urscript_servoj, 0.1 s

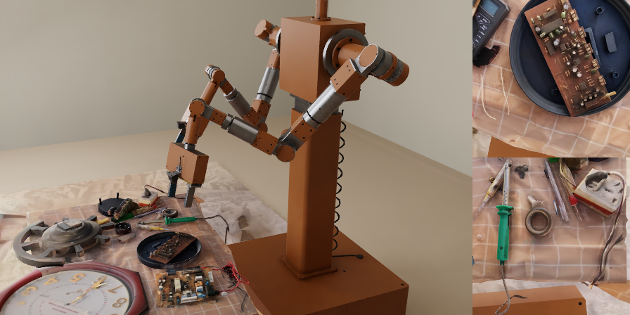R joints 120 -106 -99 -110 -20 112 6, 458 -176 264, 49 -5 -87, -9 -100 0, 88. L joints -119 -117 114 -80 22 106 -39, 565 140 204, 24 7 -97, 25 -97 0, 88. Torso joints 33. Base. Camera 1007 1645 908, -36 -87 -34, -92 39 0
servoj([2.0931, -1.8544, -1.7208, -1.9128, -0.3535, 1.9462, 0.1009]) # right
rq_move(0) # right
servoj([-2.0689, -2.0488, 1.9821, -1.3923, 0.3855, 1.8491, -0.6844]) # left
rq_move(0) # left
set_torso([0.033])
set_base([0.000, 0.000, 0.0000])

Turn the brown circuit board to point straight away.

set_base([0.009, 0.000, 0.0029])
